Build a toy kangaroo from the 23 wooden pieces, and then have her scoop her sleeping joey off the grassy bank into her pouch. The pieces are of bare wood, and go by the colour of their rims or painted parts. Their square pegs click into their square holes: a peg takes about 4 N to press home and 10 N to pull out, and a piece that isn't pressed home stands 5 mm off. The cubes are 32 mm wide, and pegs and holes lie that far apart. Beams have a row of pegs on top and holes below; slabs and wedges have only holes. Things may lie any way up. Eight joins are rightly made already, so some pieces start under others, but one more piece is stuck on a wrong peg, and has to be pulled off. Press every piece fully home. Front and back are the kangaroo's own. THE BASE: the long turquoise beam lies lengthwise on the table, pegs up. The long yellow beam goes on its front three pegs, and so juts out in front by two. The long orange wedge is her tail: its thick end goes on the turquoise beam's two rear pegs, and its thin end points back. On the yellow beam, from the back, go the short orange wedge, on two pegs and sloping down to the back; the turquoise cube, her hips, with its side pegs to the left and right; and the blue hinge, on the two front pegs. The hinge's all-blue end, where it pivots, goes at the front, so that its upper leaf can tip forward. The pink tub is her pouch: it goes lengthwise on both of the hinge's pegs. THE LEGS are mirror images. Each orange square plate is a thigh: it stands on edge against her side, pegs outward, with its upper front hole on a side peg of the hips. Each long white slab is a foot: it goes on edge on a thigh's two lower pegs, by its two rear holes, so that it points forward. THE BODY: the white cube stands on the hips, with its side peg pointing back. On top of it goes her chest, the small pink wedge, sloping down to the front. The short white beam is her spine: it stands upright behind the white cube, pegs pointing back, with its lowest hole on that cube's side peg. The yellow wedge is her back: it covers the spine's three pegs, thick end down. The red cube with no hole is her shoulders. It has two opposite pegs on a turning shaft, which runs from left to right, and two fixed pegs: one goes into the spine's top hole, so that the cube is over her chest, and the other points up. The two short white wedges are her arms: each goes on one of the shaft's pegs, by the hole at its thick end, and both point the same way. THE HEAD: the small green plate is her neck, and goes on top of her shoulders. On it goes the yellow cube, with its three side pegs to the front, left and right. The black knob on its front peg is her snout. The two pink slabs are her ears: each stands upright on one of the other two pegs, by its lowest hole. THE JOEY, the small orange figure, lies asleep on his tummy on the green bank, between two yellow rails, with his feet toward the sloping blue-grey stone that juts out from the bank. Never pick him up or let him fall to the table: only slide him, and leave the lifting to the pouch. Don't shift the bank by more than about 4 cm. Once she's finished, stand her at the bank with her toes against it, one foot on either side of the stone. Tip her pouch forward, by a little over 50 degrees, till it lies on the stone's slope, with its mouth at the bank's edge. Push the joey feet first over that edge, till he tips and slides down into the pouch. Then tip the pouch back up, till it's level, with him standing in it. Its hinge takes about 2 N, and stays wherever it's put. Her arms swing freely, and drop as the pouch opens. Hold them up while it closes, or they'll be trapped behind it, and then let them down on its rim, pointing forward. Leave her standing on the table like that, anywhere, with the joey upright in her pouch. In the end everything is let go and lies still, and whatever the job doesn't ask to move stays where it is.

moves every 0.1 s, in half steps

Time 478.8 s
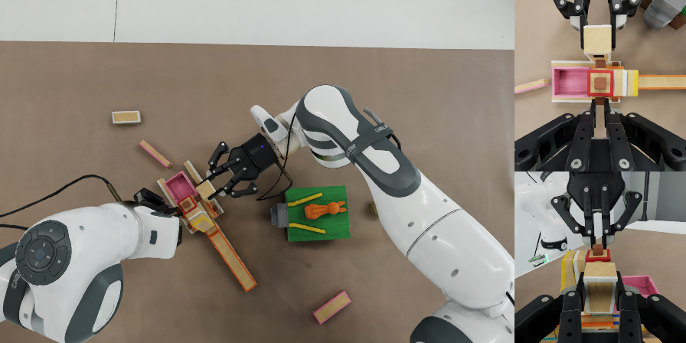C581 R474678266419506442442505581032e584625210 L459681254522597514556499417013e400577143

R493504500
R494504502
R497504502
hold
hold
